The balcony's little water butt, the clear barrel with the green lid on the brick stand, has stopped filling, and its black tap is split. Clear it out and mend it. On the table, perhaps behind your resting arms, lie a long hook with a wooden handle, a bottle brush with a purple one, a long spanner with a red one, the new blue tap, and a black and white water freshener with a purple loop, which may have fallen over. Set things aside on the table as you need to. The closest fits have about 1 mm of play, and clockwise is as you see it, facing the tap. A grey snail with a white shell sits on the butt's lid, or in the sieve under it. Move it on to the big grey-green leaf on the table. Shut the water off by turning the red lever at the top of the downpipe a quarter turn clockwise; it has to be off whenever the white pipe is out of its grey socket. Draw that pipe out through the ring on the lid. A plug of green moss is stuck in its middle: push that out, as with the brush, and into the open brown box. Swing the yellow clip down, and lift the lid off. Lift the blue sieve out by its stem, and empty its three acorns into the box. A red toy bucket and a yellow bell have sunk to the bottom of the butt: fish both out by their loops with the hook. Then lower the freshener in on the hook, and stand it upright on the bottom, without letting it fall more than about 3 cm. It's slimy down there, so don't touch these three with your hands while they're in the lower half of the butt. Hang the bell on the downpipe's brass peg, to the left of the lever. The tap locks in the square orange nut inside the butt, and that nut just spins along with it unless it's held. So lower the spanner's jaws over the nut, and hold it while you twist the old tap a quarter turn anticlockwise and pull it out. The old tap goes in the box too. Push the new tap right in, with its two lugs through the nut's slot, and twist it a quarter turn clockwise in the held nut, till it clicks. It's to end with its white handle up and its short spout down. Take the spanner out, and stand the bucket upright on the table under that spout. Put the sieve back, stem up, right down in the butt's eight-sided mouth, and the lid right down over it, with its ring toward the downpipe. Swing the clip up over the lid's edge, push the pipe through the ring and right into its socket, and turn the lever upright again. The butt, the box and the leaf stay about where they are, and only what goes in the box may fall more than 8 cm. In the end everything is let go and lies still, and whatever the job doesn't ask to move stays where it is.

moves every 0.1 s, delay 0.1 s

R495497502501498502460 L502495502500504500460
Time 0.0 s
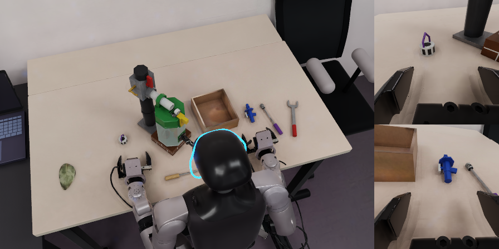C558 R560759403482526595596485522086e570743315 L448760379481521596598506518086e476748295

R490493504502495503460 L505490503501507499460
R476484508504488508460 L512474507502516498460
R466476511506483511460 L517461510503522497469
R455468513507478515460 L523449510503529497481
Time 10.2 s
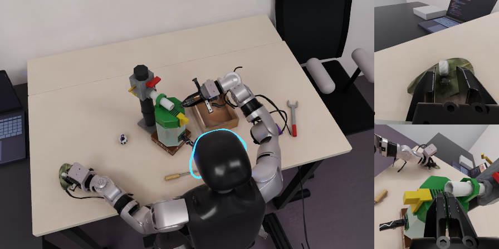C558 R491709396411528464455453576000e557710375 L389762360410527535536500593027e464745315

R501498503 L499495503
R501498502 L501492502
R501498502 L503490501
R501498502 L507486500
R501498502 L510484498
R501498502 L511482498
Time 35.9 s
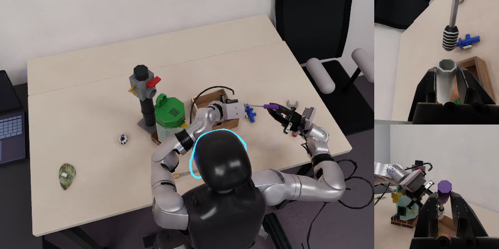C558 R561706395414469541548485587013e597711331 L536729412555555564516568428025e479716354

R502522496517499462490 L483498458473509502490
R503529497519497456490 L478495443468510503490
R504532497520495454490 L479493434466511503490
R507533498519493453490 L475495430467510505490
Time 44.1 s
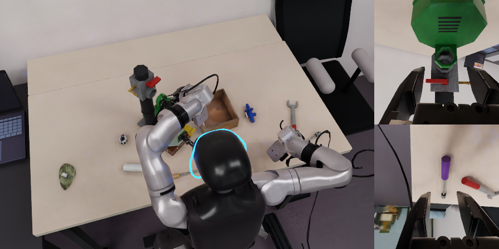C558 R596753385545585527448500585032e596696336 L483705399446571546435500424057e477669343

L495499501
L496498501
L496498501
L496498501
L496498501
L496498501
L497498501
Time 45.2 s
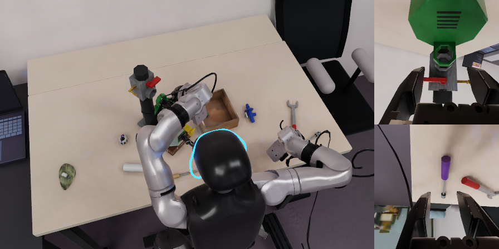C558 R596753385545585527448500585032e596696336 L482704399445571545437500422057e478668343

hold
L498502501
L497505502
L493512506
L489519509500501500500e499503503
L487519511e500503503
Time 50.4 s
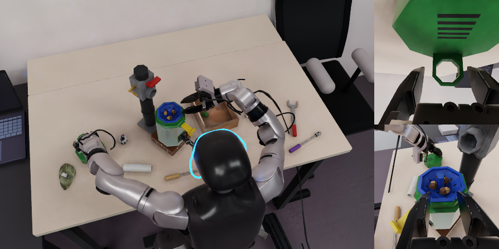C558 R492716400408538491491502600032e562711373 L403754390455571555422500437057e445701332

R496493496502498502500 L509478493
R495492496502498502500 L514468489
R495491496503498502500 L520476489500497497478e492485474
R495491496503498502500 L527492493499494494478e495495482
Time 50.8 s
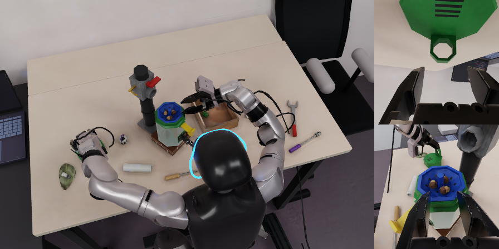C558 R492717400408538491492503600032e562711373 L404745387454570555425502434052e443695326

R496491496502497502500 L545505498502481485488
R496492496502497501500 L559509498505468477500
R496492497502498501500 L571515490502462467500
R496492497502498501500 L574512483500461462500
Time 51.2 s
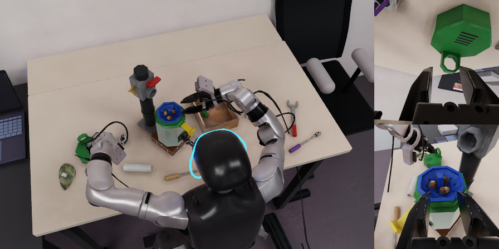C558 R492717400408538491491502600032e562711373 L419747384453577543446514417035e442694322

R496492496502498502500 L576510476496466458500
R496492496502498502500 L577508473494470456500
R496492496502498501500 L576507469492477455500
R496491496502498501500 L575506466491482454500
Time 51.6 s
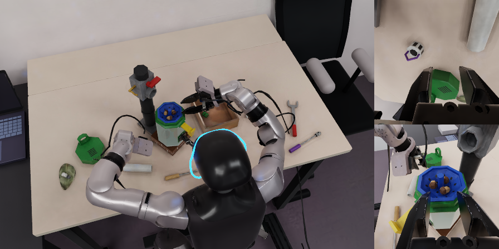C558 R492717400408538491491502600032e562711373 L444751375482595524496523403035e442695321

R496492496502498502500 L572506466493488457500
R495491496503497502500 L570504468494492459500
R495490496503497502500 L559502473496495467500
R496491497502497502500 L550500478498496472500e498507486
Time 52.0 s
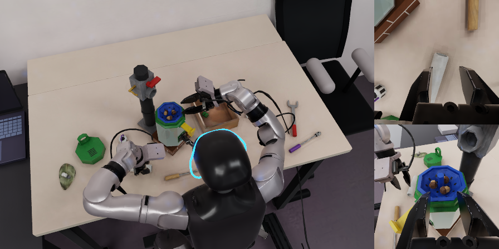C558 R492717400408538491492503600032e562711373 L466755362527595514523508403035e441696316

R496491497502498502500 L535498485499497481500e498507490
R495491497503498502500 L525496492501499487500
R495491496503498501500 L514493501503501494500
R495492496503497501500 L508496500502501497500
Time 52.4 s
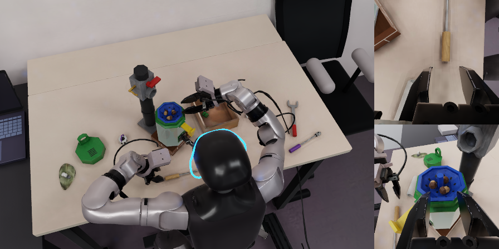C558 R492717400408538491491503600032e562711373 L476756357546588514529500404035e440698312

R495492496502498501500 L505497500
R495492496502498502500 L505498500
R495491496502498502500 L504498500
R495491496503497502500 L503498500
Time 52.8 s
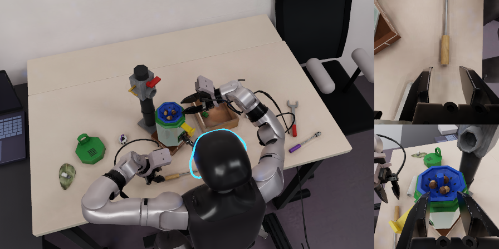C558 R492717400408538491492503600032e562711373 L477755357547587514529500404035e440698312

R496491496503497502500 L504499500
R496492496503498502500 L504498500
R496492496502498501500 L504498500
R496492496502498501500 L504498500
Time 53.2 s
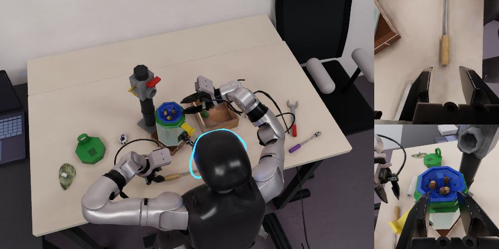C558 R492717400408538491491502600032e562711373 L477755357547587514530500404035e440698312

R496492497502498501500 L504499500
R496491497502498502500 L504499500
R496491497502498502500 L504498500
R496491497502498502500 L504499500
R496491497502498502500 L504499500
R496491497502498502500 L504498500
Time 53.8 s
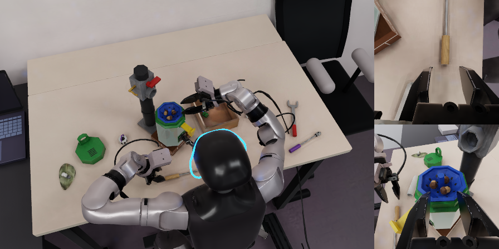C558 R492717399408538491491502600032e562711373 L477755357547587515530500404035e440698312

R496493497502498501500 L503499500
R497495498 L504499500
R498497499 L504498500
L504498500
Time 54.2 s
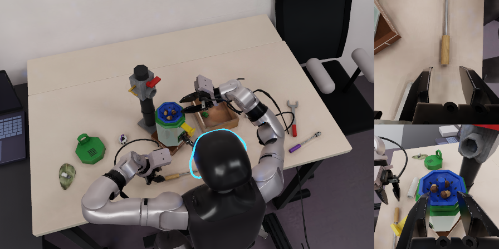C558 R491715399408537491490501600032e562711374 L477755357547587515530500404035e440698312

L504499500
L504499500
L504498500
L503498500
L504499500
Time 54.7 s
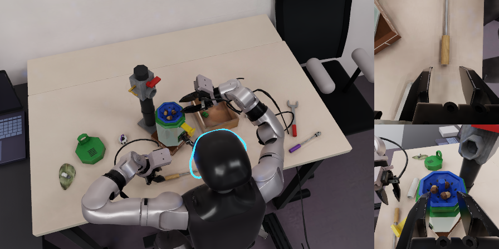C558 R491714399408537490490500599032e561711374 L477755357547587515530500404035e440698312

L504498500
L503499500
R495503499 L507503501
R490507499 L511508502501502498500
R485510499 L513514502
R483513500 L512519501
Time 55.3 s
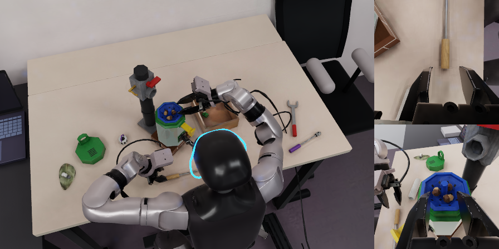C558 R488716398408537489488501599032e560711374 L480757357548586514529500404035e440699313

R484511500 L511518502
R486509500 L509515503
R489506501 L507511502
R490504501 L506509501
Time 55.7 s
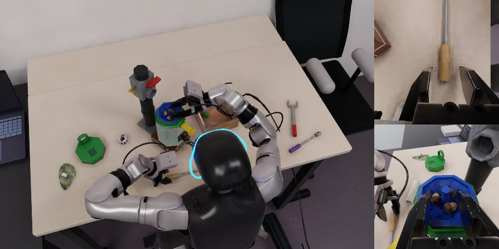C558 R482719397408537489489501599032e556713374 L483763358549586514529499404035e440703317

R495502501 L504505500
R498502501 L503502500
R500500501500500500467 L502501500501501500465
R500500501500500501467 L503500500501501500465
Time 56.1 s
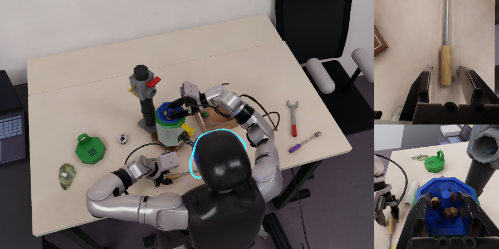C558 R480720398408537489489501599025e554714374 L483765359548586514529499404027e440704318

R500500500500500500482 L503500499501501499481
R500500499500500500490 L503500499501501499488
R500501499500500500490 L503500499501501499488
R500500499500500500490 L503500499501501500488
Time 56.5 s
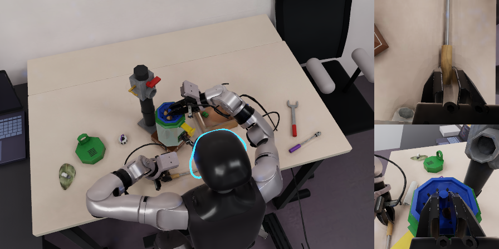C558 R480720398408537490490501599010e554714374 L483765359548586515530500404013e440704318

L503500499
L503500499
L503500499
L503500499
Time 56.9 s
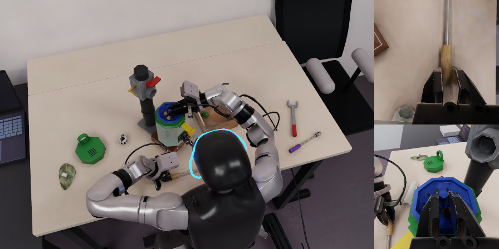C558 R480720398408537490490501599010e554714374 L483765359548586515530500404013e440704318

L502500499
L502500499
L502500499
L502500499
L502500499
L502500499
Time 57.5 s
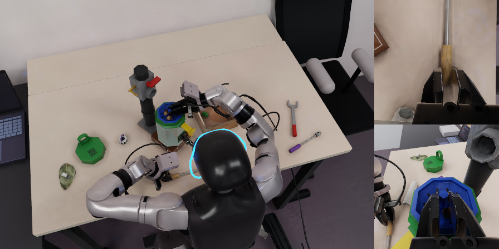C558 R480720398408537490490500599010e554714374 L483765359548586515529500404013e440704318

L502500499
L502500499
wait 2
R500495500 L500496499
R500489500 L499492499499500500490
R500477500 L499484500
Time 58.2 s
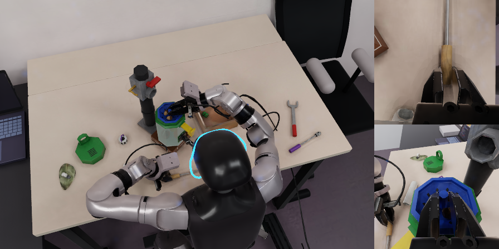C558 R480720398408537490490501599010e554713374 L483764358548586515529501404013e440704318

R500467500 L500478501
R517470513503505503490 L501481500
R533477524505510505490 L502487500
R546488535511516504490 L502493501
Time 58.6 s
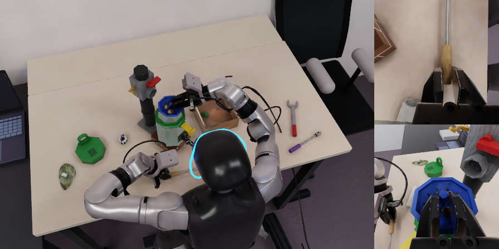C558 R484710400407536493492499600010e556709375 L483759358547587515529501404013e440701316

R550494538516518502490 L501495501
R548511541522520496490 L501496501
R543524541526521491490 L501497502
R539534538528521487490 L501497502
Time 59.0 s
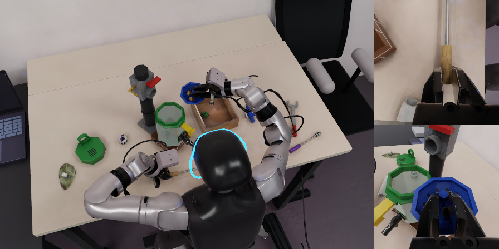C558 R501713413409536520514481597010e568711371 L483758358547587515529500404013e440701316

R539536538528521485490 L500497502
R535534533527520485490 L500497502
R533532529525519486490 L500497502
R526522521523513487490 L500497502
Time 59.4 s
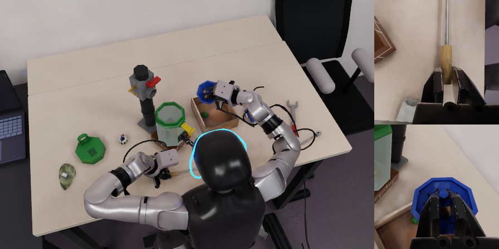C558 R515728425425540553530450581010e575718365 L483758358547587514529500404013e440701316

R520514515521508487490 L500497502
R510506508522499483490 L501497502
R506503504523493479490 L501498502
R503501502524489476490 L501498502
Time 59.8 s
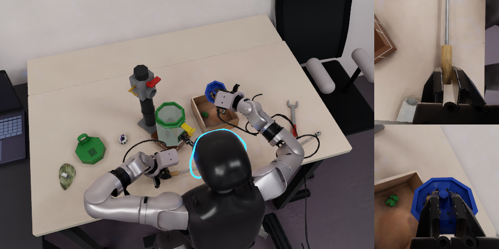C558 R521733429435537567524427564010e577720362 L483758358547587515529500404013e440700316

R502501502524489476490 L501498502
R502500502524489476490 L501493504503502500490
R502501501524489476490 L501487507506505500490
R503501502524489476490 L503473514514511501490
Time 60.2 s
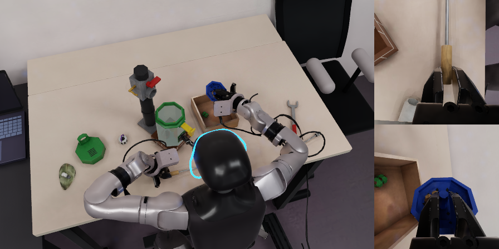C558 R521734429436536567493409542010e579718362 L483757359548587515528501404013e440700316

R503501502524489476490 L503462520521517502490
R503500503524489476490 L504451524529522505490
R503501502524489476490 L505446526534525508490
R504501502524489475490 L504442526537525511490
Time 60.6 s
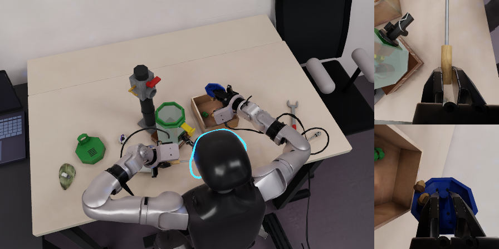C558 R521735429436535568463408512011e580715362 L484743365549583527508527404013e440696314

R505501503524489475490 L504442524537525513490
R505501503524489476490 L503441522538523516490
R505501503524489476490 L502441522539521518490
R505501503523489476490 L501440520540518519490
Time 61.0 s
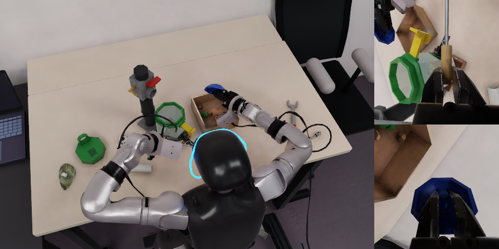C558 R521735429435534568439423481011e580712363 L486723373547574548474564428013e441692312

R505500504523489476490 L500440520541516520490
R505500504520491479490 L499440519541514522490
R505500503518492482490 L498440518541513523490
R505500503513495487490 L497443516540511525490e500500510
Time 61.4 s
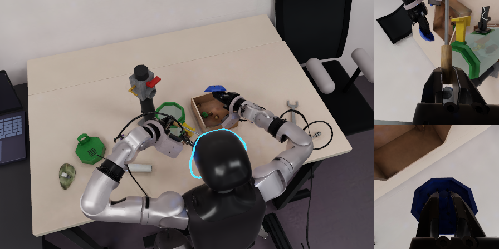C558 R521736429435534568426449455011e580711363 L486703380543556571444578472013e442690312

R505498504510497491490 L496447515539509528490e501501512
R504497504506499496490 L494453514537506532490
R504497504503500498490 L491457513535504535490
R504497504 L490472513528502536490
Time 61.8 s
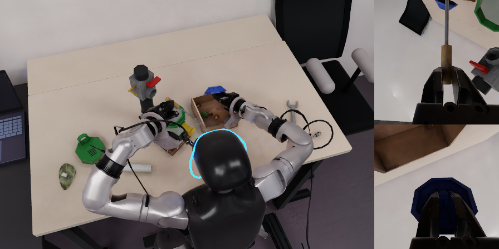C558 R521736429435534568425460448011e580710363 L486686385537535586418556513013e442689316

R504497504 L489483512522500537490
R504497503499502502490 L490494510515499534490
R504496503496504505490 L490500508510499530490
R503495503488508514490 L493513509502499518490
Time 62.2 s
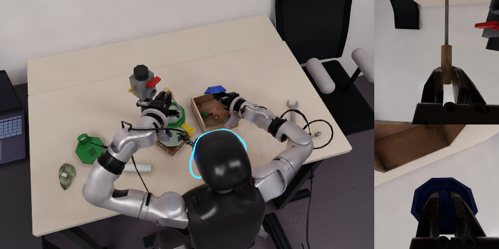C558 R521736429435535568425459448011e580710363 L484681388527526593404512525013e443688319

R503494502482511521490 L496524510497499509490
R502493502475514527490 L499530510495499503490
R500491501472516531490 L501530510495500502490
R499490501471517533490 L501528510495500501490
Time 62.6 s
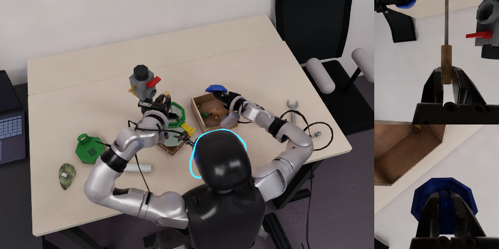C558 R522735429436536568432433471011e580711363 L483690391523532592403500524013e443689321

R500490502471517533490 L501527510495499501490
R501489503474515530490 L500519508497499501490
R502490503477514527490 L500512506
R503492503481512522490 L499505504
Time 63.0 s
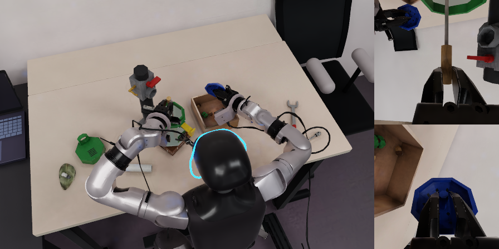C558 R521733429436536567460409511011e580714362 L484699393523538589403501525013e443692324

R503492503485510518490 L499501503
R503494503490507513490 L499498502
R503496503493505509490 L499498502
R503497503497503505490 L499498502
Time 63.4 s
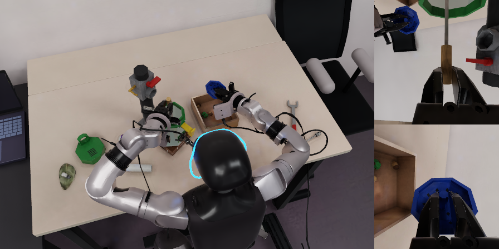C558 R521732429435536567480407531011e580716362 L484701393523538590403500524013e443692324

R503497503499502502490 L499498502
R503498503 L499498502
R503498503 L499498502
R503498503 L499498501
